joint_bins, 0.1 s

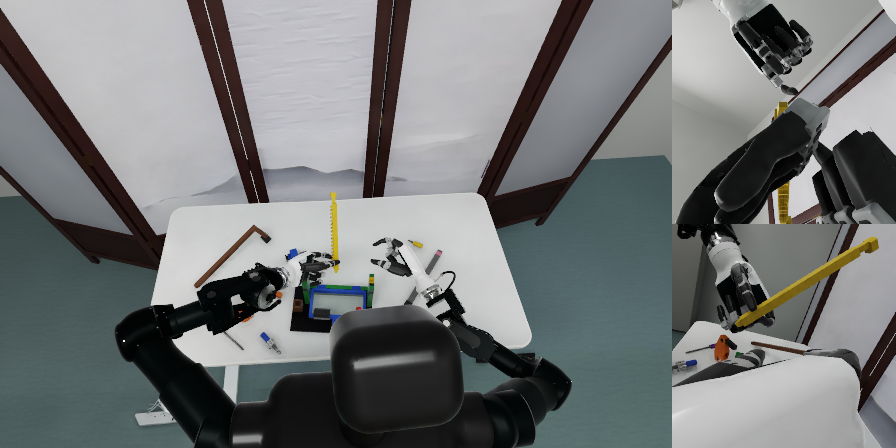R joints 23 -31 43 103 -71 -27 2, 437 -75 261, 19 98 0, 93 -18 33, 37, tips -18 136 187, -13 184 188, -25 143 149, -46 148 144, -68 151 138. L joints -83 44 -5 -109 -18 32 21, 418 22 264, 27 -96 11, 74 13 -65, 10, tips 45 123 188, 46 176 194, 49 130 148, 69 134 140, 89 138 129. Camera -104 41 1182, 57 -2 -82, -4 -100 -1

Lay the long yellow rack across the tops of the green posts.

128 128 128 128 128 128 128 116 128 128 128 128 128 128 128 128 128 128 128 128 128 128 128 121 125 134 131 137 128 134 0 128 128 128 128 128 128 128 128 128 128 128 128 128 128 128
